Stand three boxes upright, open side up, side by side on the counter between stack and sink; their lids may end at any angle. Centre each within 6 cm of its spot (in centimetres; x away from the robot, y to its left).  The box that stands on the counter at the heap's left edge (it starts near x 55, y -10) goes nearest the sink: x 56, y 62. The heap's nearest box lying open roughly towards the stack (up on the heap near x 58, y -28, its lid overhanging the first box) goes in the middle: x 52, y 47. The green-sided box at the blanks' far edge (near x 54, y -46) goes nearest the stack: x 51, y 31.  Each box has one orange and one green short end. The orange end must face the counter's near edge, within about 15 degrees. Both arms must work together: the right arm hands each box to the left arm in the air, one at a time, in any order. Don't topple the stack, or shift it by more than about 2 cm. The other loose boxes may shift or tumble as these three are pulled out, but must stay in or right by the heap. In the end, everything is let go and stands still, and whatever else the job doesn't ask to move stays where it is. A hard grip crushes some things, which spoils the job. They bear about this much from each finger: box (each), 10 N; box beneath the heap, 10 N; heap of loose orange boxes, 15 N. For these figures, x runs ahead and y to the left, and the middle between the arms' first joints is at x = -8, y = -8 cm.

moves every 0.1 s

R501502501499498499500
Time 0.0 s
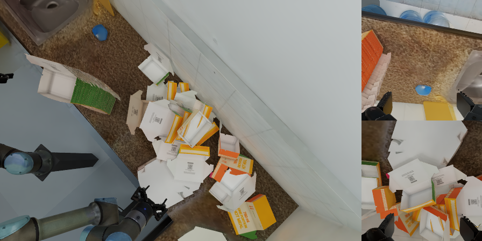C582 R478764211532586539421502561088 L302764349530586540421499561087

R504508505495492497500
R508517511489484495500
R512527519483476492500
R513534528479469489500
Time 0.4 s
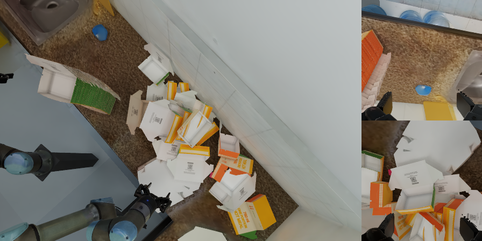C582 R480769215531589534412513546088 L302764349530586540421499561087

R512541538476463486500
R508545547474459484500
R502548555473456483500
R493548561472455482500
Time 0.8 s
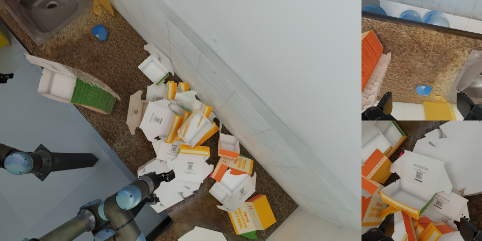C582 R484785231535591522408537490088 L302764349530586540421499561087

R484547564473455481500
R475545563474457480500
R469541558477461481500
R465536551479466483500
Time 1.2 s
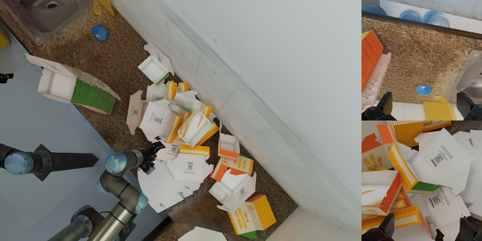C582 R474803257549586514446543428088 L302764349530586540421499561087

R466529542483472486500
R471522530487478489500
R481514518492487493500
R491507507496494496500
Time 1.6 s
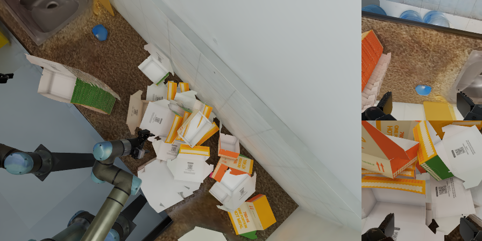C582 R465811267557581514471536411088 L302764349530586540421499561087

R498502502
hold
hold
hold
R511514504500500501500
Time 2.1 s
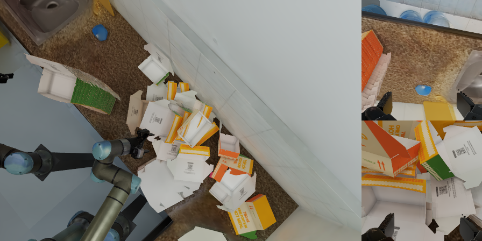C582 R465811267557581515472536411088 L302764349530586540421499561087

R534547511498501502500
R554577513496502503500
R550573508496502503500
R526539502
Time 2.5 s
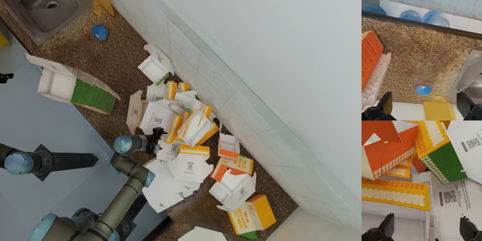C582 R480833271555583510470531410088 L302764349530586540421499561087

R507511499
hold
hold
hold
hold
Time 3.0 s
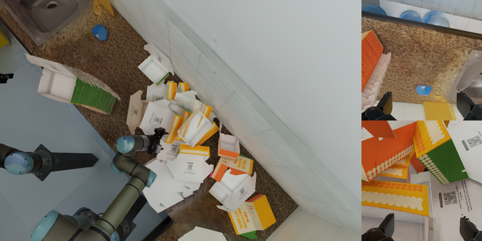C582 R481835271555583510469531410088 L302764349530586540421499561087

R500499500500500500460 L500500500500500500460
R500499500500500500460 L500499500500500500460
R500499500500500500460 L500499500500500500460
R500499500500500500460 L500499500500500500465
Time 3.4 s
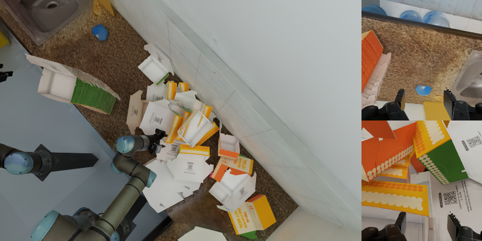C582 R481835271555583510469531410053 L302764349530586540421499561051

R500499500500500500460 L500499500500500500480
R500499500500500500460 L500499500500500500490
R501499501500500500461
R500499500500500500476 L500499500
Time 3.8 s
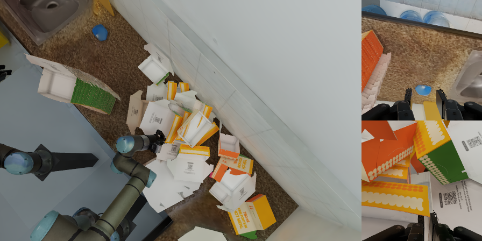C582 R481834271555583510469531410007 L302764349530586540421499561036

R500499500500500500490
hold
L500499500
R500499500
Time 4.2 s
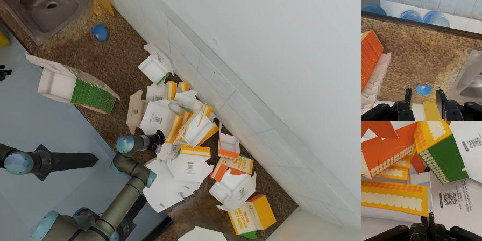C582 R481834271555583510469531410003 L302764349530586540421499561036

R496496503501498500498 L504495498
R492492507503497500498 L509492496500501499500
R486482514506495500498 L520482491500503498500
R482474519507494501498 L528476487501504497500
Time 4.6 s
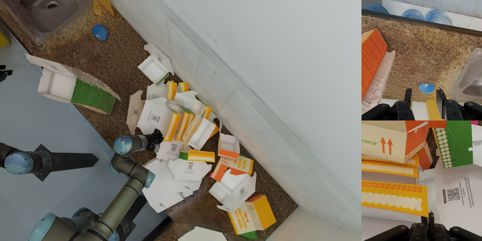C582 R478830274554583516473535410003 L306760347532586540422500563036

R480462523509494503498 L537468483501505496500
R481454525509496504498 L541464481501505496500
R485447524510499506498 L544461480500506496500
R488444523509501506498 L545461479501506496500
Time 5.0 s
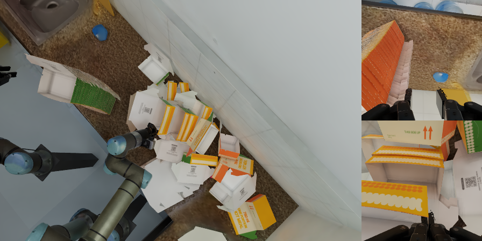C582 R472814282548583528474544414003 L321747340539584538427504568036

R490443522508502507498 L544462480501506496500
R491443522508503507498 L544462479501506495500
R490443522508503507498 L544461480500506495500
R490442522508503507498 L545462479500506496500
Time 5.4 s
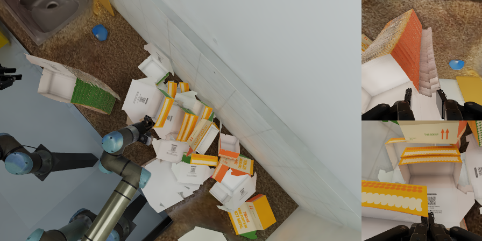C582 R468793290541584535467549420003 L338732333547581535432507573036

R490443522508502507498 L545462481501506496500
R490443522508502507498 L545463482501506496500
R490443521508502507498 L546463488501506495500
R490443521508503507498 L547464492500507496500
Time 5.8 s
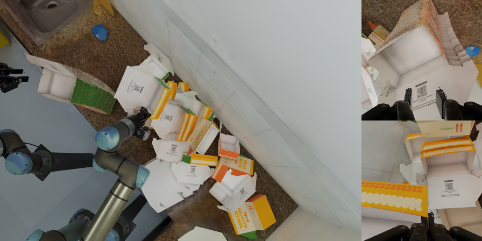C582 R465771298535584542460554426003 L355718327554578532439510579036

R487446523509503508498 L548465500500507495500
R484448524510503509498 L549466505500507495500
R478451526512503510498 L551466509501506495500
R474453527513503511498 L551466510501507496500
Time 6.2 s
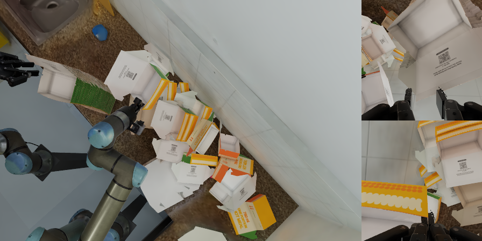C582 R458752307527581552450558436003 L373706329561574528446513583036

R470455528514504512498 L551466510501507495500
R468456529515504513498 L551466510500507495500
R467457529515504513498 L551466510500506495500
R466456529515504513498 L551466511500507496500
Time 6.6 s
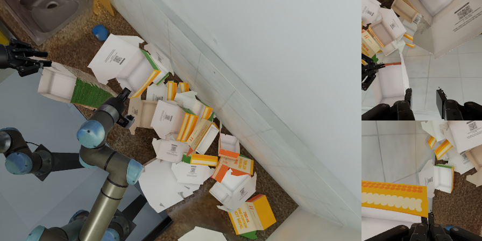C582 R447736317517573566438560450003 L391693333568570523455516588036

R470460526513504511498 L546471510500506496500
R473465524512503510498 L541474508500506496500
R482476517509502507498 L529482505500504497500
R487483512507501505498 L520488504501503498500
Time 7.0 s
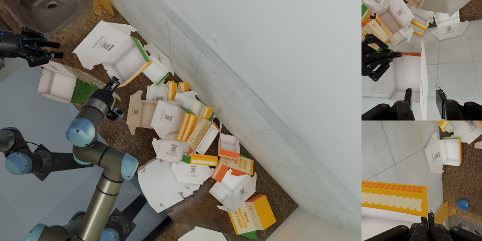C582 R438724325512565575429558461003 L405684336572567518461517591036

R494492505503501502498 L509495501
R497496503 L504498500
hold
hold
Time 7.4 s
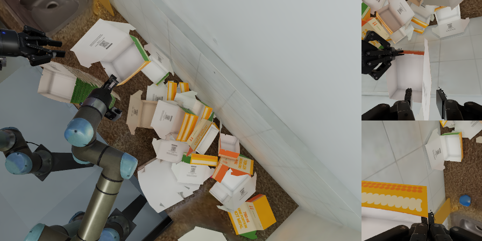C582 R437723326512564576428558462003 L407683336573566518462517591036

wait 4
L508508504
L523525511499503498500
L535541517498505497500
L530539515498505497500
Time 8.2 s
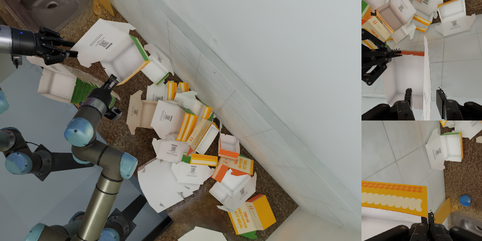C582 R437723326512564576428558462003 L413691339575565515465519592036

L515521508
L503505503
hold
hold
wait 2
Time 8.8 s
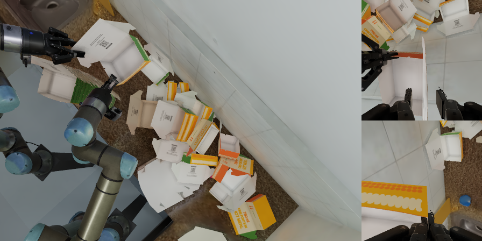C582 R437723326512564576428558462002 L417696341575564513467520592036

L500499500500500500464
L500499500500500500464
L500499500500500500464
L500500500500500500480
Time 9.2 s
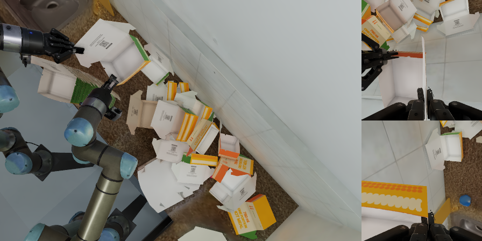C582 R437723326512564576428558462002 L417696341576564513467520592004

L500500500500500500495
hold
hold
hold
R500500500500500500534
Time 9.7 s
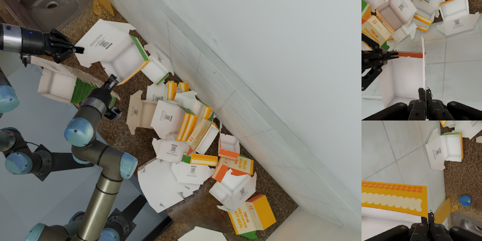C582 R437723326512564576428558462002 L417696341576564513467520592002

R500500500500500500534
R500500500500500500534
R500499500500500500523
R499495495500500500511
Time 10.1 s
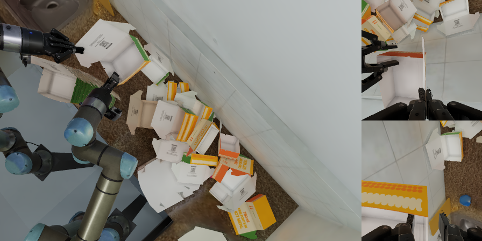C582 R437722326512564576428558462036 L417696341576564513467520592002

R498491490
R497485481
R497481477
R497481476
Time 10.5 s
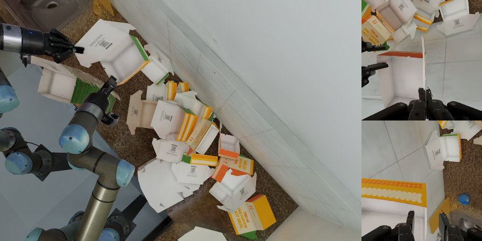C582 R436717320512564576428558462036 L417696341576564513467520592002

R498484480
R499490488
R500496495
hold
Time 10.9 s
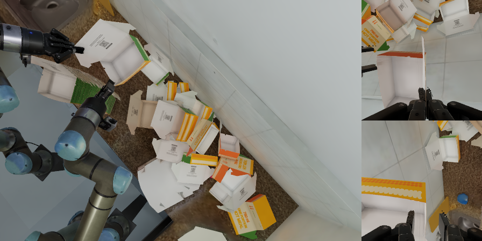C582 R435714316512564576428558462036 L417696341576564513467520592002

hold
L496506508500499501498
L484523529499497505498
L465548557498495510498
L443572581496493514498
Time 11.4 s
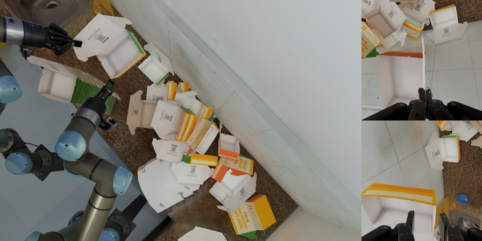C582 R435714316512564576428558462036 L409707354570570515462518591002

L419588594494492516498
L442559561496494511498
L429564559494494511498
L408575561491494512498
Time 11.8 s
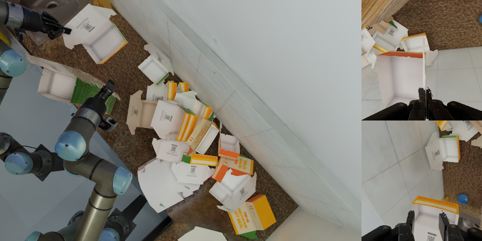C582 R435714316512564576428558462036 L383732380556581515451517586002

L418564553492495509498
L418560540491495507498
L409563534489494506498
L419553529491495506498
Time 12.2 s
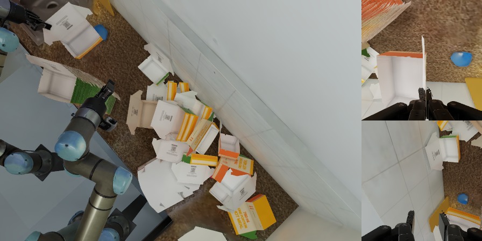C582 R435714316512564576428558462036 L352754396547588509444522580002

L434543516492497504498
L441538511493497502498
L440537510493496502498
L475516503497498500498
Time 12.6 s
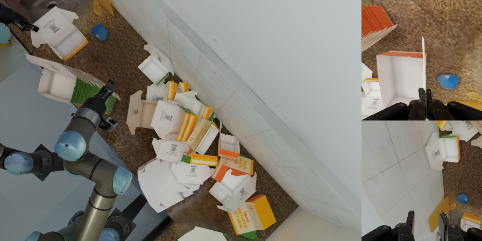C582 R435714316512564576428558462036 L328769401543590503439527575002

L494504500
hold
hold
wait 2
L496514504
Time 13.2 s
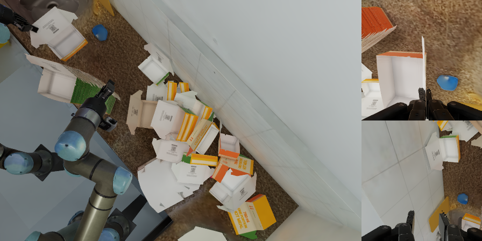C582 R435714316512564576428558462036 L327770401544590503439527575002

L484548513499500501498
L468592519498500502498
L454624516498499503498
L448632504498499502498
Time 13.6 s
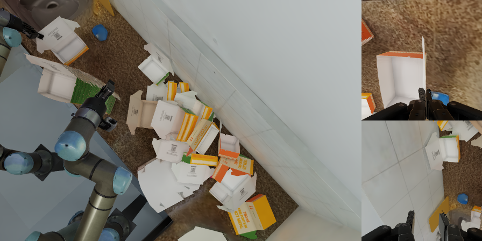C582 R435714316512564576428558462036 L315804407541591501438527574002

L452616493498499502498
L466578490
L484535494
L496508499
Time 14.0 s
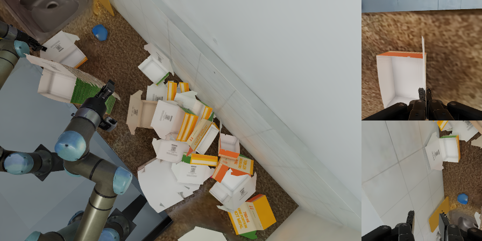C582 R435714316512564576428558462036 L304830404540592500437528573002

hold
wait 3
L500506500
L500512500
L500514499
